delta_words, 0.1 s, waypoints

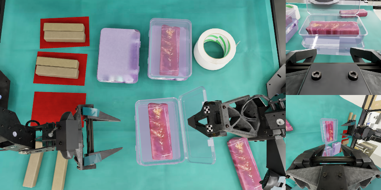R 136 475 44, -58 82 -5, -81 -58 -7, 63. L -49 608 27, 94 34 8, 9 -1 -100, 64. Camera 680, 3 98 21, 100 -3 0

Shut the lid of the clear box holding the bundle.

R left 44 near 5 tipright 1 close 1 L left 1 open 1
